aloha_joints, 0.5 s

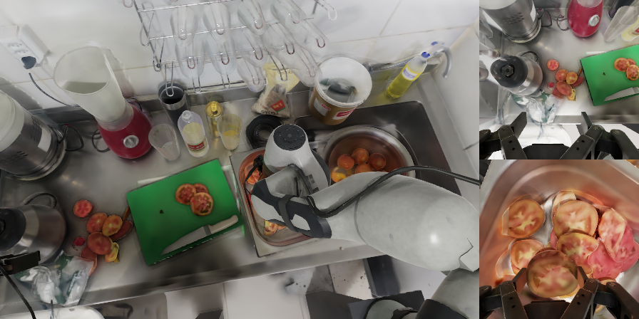R joints 46 21 -16 -131 13 150 72, 469 -46 290, 0 0 -100, -79 -61 0, 79. L joints 28 -39 14 -151 0 124 40, 313 552 567, 26 -1 -97, 0 -100 1, 88. Camera 222 97 1207, 35 -5 -94, -16 -99 0
[0.482, -0.688, 0.249, -2.638, -0.002, 2.157, 0.691, 1.00, 0.806, 0.364, -0.282, -2.284, 0.226, 2.622, 1.259, 0.90]

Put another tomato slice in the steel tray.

[0.482, -0.688, 0.249, -2.638, -0.002, 2.157, 0.691, 0.99, 0.809, 0.352, -0.284, -2.292, 0.224, 2.620, 1.260, 0.89]
